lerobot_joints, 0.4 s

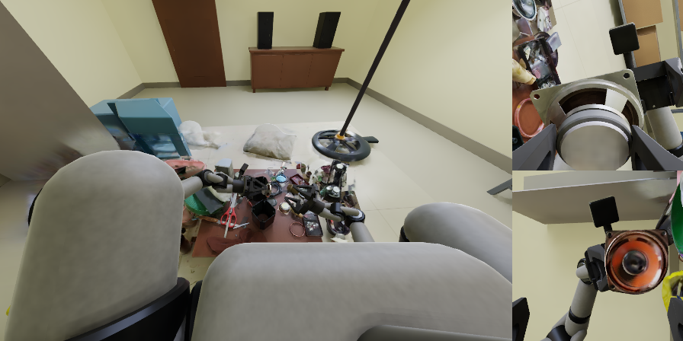R joints 22 19 12 -103 89 75 -32, 422 -86 234, 44 87 21, 0 24 -97, 84. L joints -23 46 -43 -91 83 43 -38, 451 33 224, 8 -96 -27, -29 -28 92, 43. Torso joints 186. Base. Camera 65 62 737, 70 0 -72, 0 -100 0
{"right_j1.pos": 21.7, "right_j2.pos": 19.1, "right_j3.pos": 12.2, "right_j4.pos": -102.7, "right_j5.pos": 89.0, "right_j6.pos": 75.3, "right_j7.pos": -32.1, "right_grip.pos": 94, "left_j1.pos": -23.3, "left_j2.pos": 45.7, "left_j3.pos": -43.1, "left_j4.pos": -91.3, "left_j5.pos": 83.0, "left_j6.pos": 42.6, "left_j7.pos": -38.0, "left_grip.pos": 48, "t1.pos": 186.1, "forward.pos": 0.0, "left.pos": 0.0, "turn_left.pos": 0.0}

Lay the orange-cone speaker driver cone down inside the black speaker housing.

{"right_j1.pos": 21.7, "right_j2.pos": 29.2, "right_j3.pos": 14.7, "right_j4.pos": -102.8, "right_j5.pos": 96.0, "right_j6.pos": 75.6, "right_j7.pos": -35.0, "right_grip.pos": 95, "left_j1.pos": -27.5, "left_j2.pos": 44.7, "left_j3.pos": -46.1, "left_j4.pos": -92.3, "left_j5.pos": 78.0, "left_j6.pos": 46.3, "left_j7.pos": -31.1, "left_grip.pos": 0, "t1.pos": 186.1, "forward.pos": 0.0, "left.pos": 0.0, "turn_left.pos": 0.0}
